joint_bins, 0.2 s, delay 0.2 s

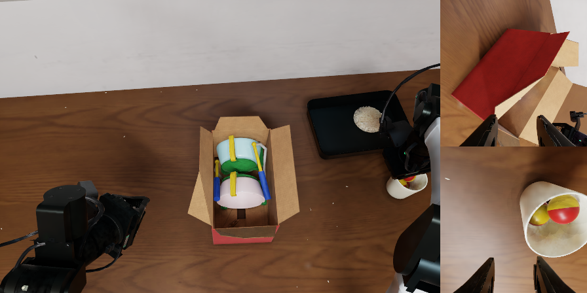R joints -22 120 109 -77 7 -31, 369 -431 137, -1 -13 -99, 13 -98 13, 28. L joints -11 61 60 -43 22 -71, 293 140 258, 61 -46 -64, 51 -39 77, 27. Camera 69 3 896, 47 -3 -88, -8 -100 -1

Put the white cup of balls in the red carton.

126 131 129 129 127 126 79 128 128 128 128 128 128 79
